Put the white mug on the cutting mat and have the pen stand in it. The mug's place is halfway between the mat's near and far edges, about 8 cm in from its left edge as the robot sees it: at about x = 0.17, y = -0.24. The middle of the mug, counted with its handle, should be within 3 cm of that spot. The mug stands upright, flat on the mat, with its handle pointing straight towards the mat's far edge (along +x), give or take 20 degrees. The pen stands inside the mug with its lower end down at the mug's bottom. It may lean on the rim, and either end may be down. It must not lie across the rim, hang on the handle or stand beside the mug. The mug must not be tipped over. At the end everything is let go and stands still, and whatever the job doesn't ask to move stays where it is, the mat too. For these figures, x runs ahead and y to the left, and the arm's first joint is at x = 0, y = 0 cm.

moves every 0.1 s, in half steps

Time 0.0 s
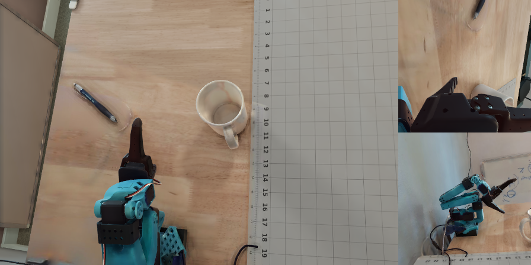C569 R440671291502582558485557419116

R510494505497496492494
R521484512498494484494
R532478517492492477486
R540474520489488473489
R542472520486484475484
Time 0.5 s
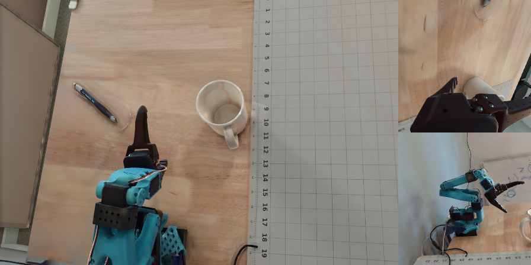C569 R446668293511587548505547412100

R540472520488482477489
R540474520488480479484
R540476522488478479489
R540478520488476481485
R540480518486476483490
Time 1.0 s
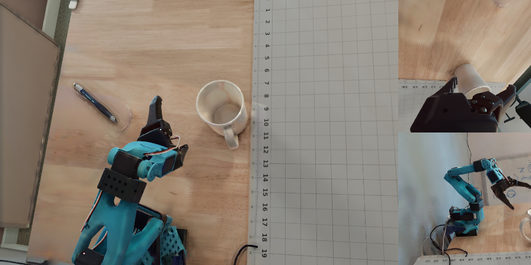C569 R456663297518591539535531411079

R538480518485476487485
R536484518485474488490
R536486518487472489486
R535488515485472488490
R535490515487472491486
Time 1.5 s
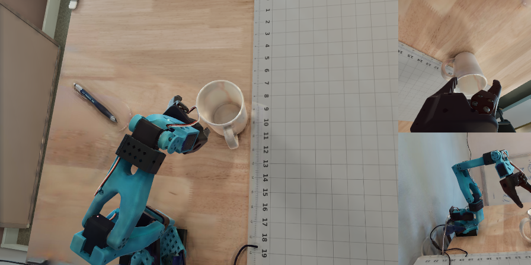C569 R465660301518594529561512422058

R537494516487472491491
R537496516487470493487
R535498515489470493491
R521498508494484495494
R517498508496488498491
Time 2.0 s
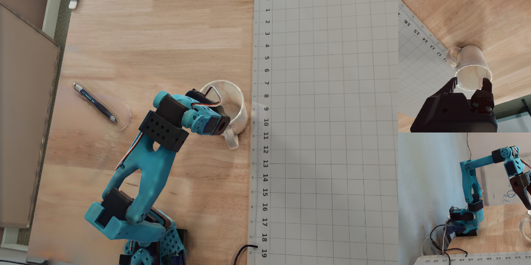C569 R472659304516596522579501439043

R521500510494482495492
R523500508494482495494
R516500506496490498500
R514498505498494498492
R516500506496490498492
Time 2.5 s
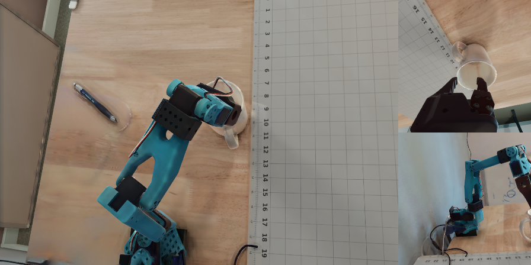C569 R475660306515597519587496451032

R517500508496486498495
R518500506496486498500
R516500506498490498500
R510498503
R506498503
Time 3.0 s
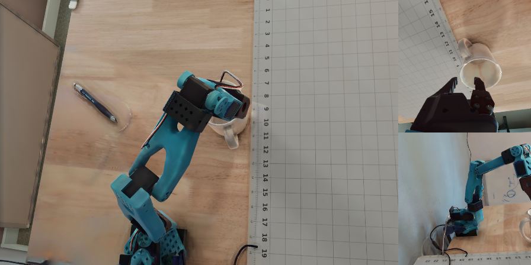C569 R477660307514598517591494460030

R504498500
R504500500
R504498500
R506498501
R504498502
hold
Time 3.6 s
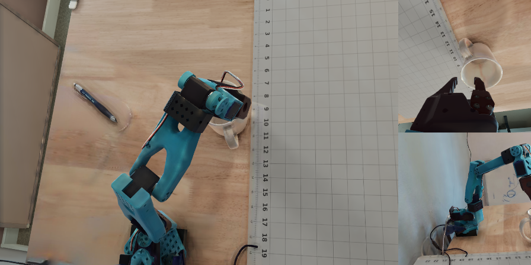C569 R478660307514598517591494459030

hold
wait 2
R502514502498500502500
R504528502493502505500
R502534502491502507500
R502530502493500505500
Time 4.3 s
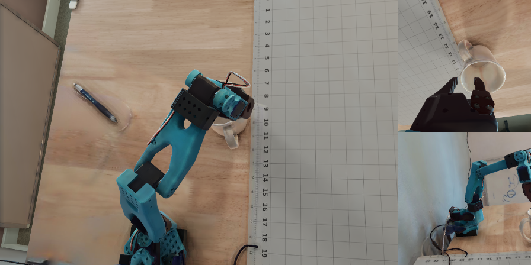C569 R478664307511599513591495459030

R500524500493500505500
R500520500496500504500
R502516500496500504500
R502516500
R500512500
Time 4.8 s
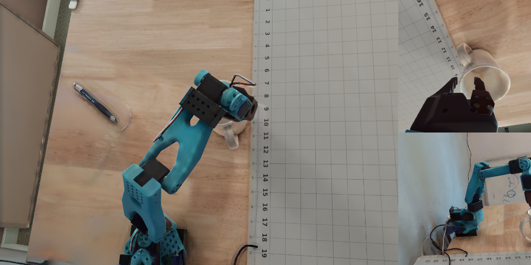C569 R478669307508599509591497460030

R496504502498498502487
R489502505498496502487
R492502503500498500475
R496502502500498500482
R498500500500500500492
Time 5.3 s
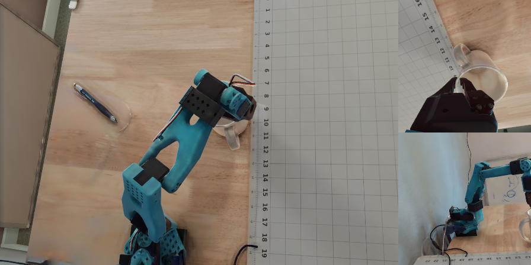C569 R477669307507599508592497461006

hold
hold
hold
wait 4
R500476500507500495496
R502452502515500489496
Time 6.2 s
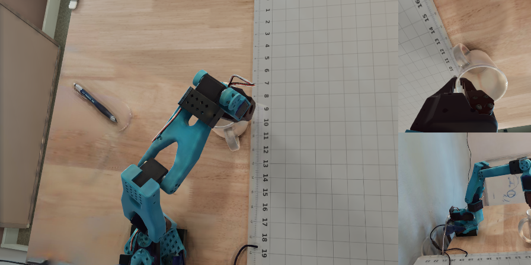C569 R477668307507599509592497461006

R504440500519512488496
R508434499523526486496
R508450499521534492496
R510468497516538498496
R511480493512538501496
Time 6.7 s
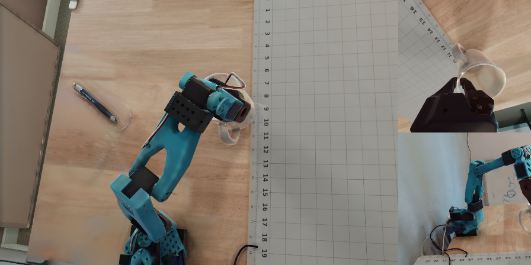C569 R478661307514598517579499439005

R511482493512540501496
R509482493512540501496
R509484491512538503496
R511484491512538501496
R511486493512540501496
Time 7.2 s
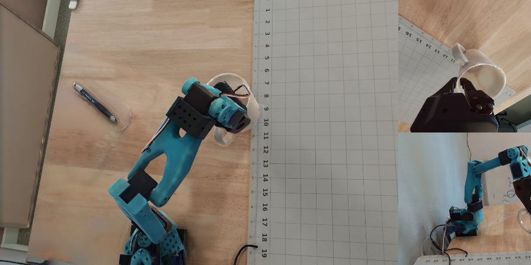C569 R479661304513598515553506415005

R511484495512540501496
R511484495512538501496
R513484493512538499496
R513484493512540499496
R513482495514540499496
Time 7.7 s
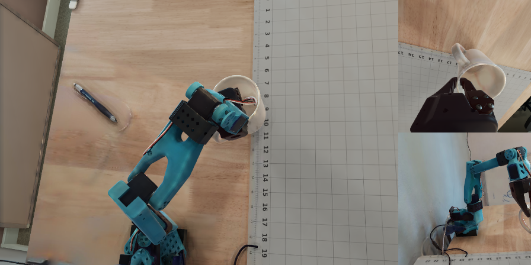C569 R480661302513598513519511402005

R513482495514538499496
R513482495514538499496
R513484495512540499496
R513484495514540499496
R513482493514540499496
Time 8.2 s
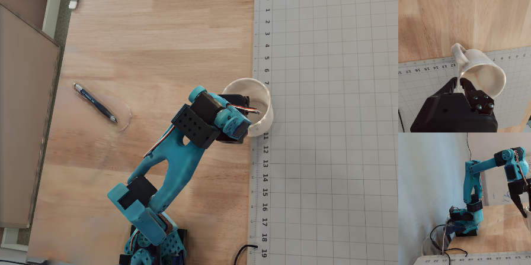C569 R482661301513598513483515403005

R513484495512538499496
R513482495512538499496
R513482495514538499496
R513484493514540499496
R513482493512540499496
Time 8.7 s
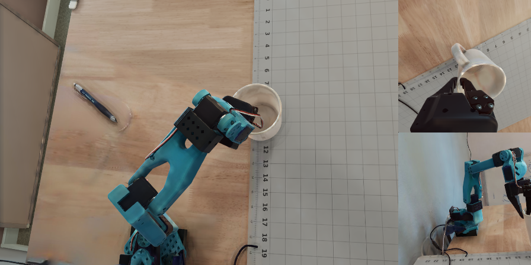C569 R483661299513598512450517415005

R515482495514538497496
R513482495514538497496
R513482495512540497496
R513482495512540497496
R515482495512538497496
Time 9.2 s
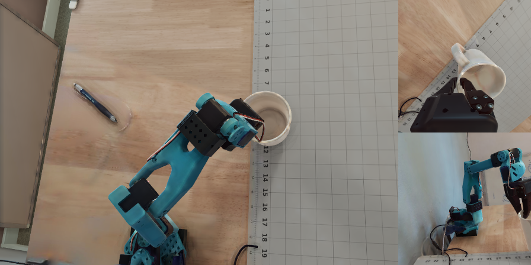C569 R485661297513598511423517439005

R515482495512538497496
R513484493512540497496
R513486493512540499496
R513484495512538499496
R513484495512538499496
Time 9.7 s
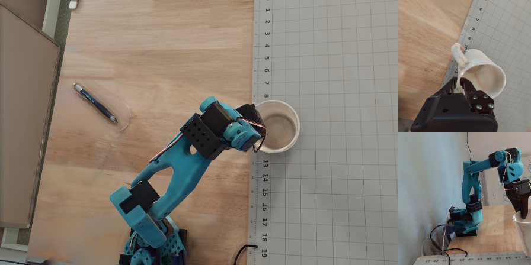C569 R487661295514598512406517471005

R513484493512540499496
R513486493512540499496
R513486495510538499496
R513486495512538499496
R513486493512540499496
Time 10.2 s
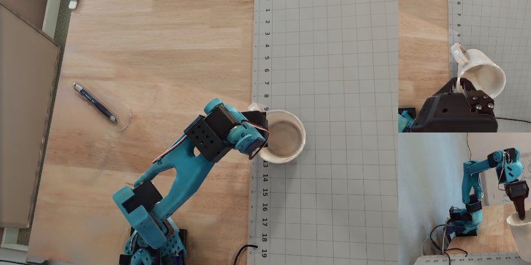C569 R488661294514598511401514507005

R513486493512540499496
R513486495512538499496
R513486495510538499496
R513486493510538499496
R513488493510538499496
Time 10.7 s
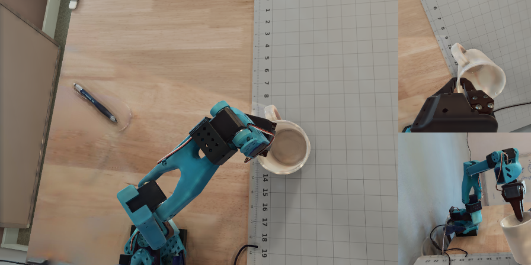C569 R490661292515598511409509541005

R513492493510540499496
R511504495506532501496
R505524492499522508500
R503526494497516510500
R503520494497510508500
